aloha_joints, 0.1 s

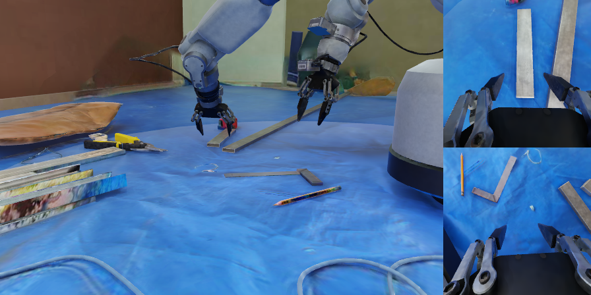R joints -16 49 -78 109 67 -34 30, 252 -20 101, 19 33 -93, 87 -50 0, 70. L joints 25 -86 19 -33 7 10 45, 541 -62 30, 14 -55 -82, -97 -25 0, 80. Camera -7 979 266, 44 -87 -23, -89 -45 0
[0.432, -1.497, 0.329, -0.569, 0.128, 0.171, 0.781, 0.79, -0.286, 0.853, -1.366, 1.909, 1.173, -0.599, 0.523, 0.69]

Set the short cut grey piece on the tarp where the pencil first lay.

[0.472, -1.413, 0.321, -0.768, 0.119, 0.271, 0.818, 0.83, -0.286, 0.853, -1.366, 1.909, 1.173, -0.599, 0.523, 0.69]
